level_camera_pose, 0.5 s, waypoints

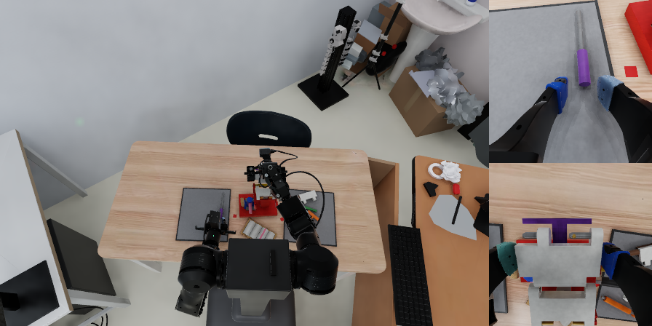R 62 1074 522, -3 93 36, 100 2 4, 76. L -132 1208 375, 10 55 83, 99 1 -12, 29. Camera 1246, -2 88 47, 100 2 0
R515769381497593536600502504076 L467802344510555583599501488029

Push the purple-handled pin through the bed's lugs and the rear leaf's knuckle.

R516769380497593535600501504035 L467802344510555583599500488030
